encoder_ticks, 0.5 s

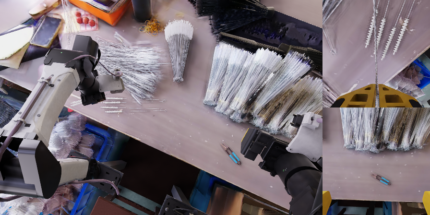R joints -12 76 99 -83 -7 -12, 276 -226 329, 52 2 -86, 4 -100 0, 94. L joints 18 90 64 -67 0 66, 243 271 102, -4 0 -100, -75 -66 3, 1. Camera 150 -2 784, 21 8 -97, 42 -91 1
1915,2909,3169,1107,1972,1914,94,2248,3066,2781,1282,2048,2804,1

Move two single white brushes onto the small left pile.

1915,2909,3169,1107,1972,1914,94,2378,3149,2889,1269,2050,2825,0
